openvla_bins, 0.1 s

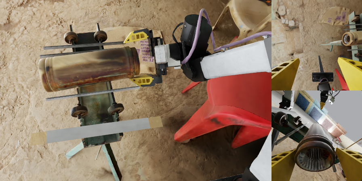R -13 -82 519, -97 18 -18, -14 -96 -23, 94. L -376 -31 272, -18 5 98, 98 -12 19, 94. Camera 1272, 11 -48 -87

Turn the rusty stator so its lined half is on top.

128 128 128 136 127 129 255 128 128 128 128 128 128 255
